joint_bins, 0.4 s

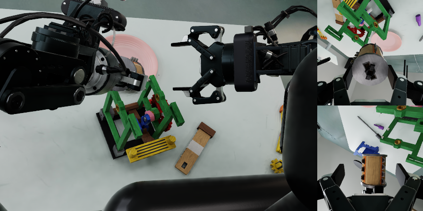R joints 111 -46 -16 113 -116 19 15, 363 -40 304, 37 64 -68, -86 -5 -51, 84. L joints -135 41 44 -122 25 -7 13, 350 71 297, 43 -48 -76, 48 84 -26, 67. Camera 3 203 857, 42 -30 -85, -15 -95 27

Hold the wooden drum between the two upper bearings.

128 128 128 128 128 128 128 245 135 118 119 132 125 143 123 150
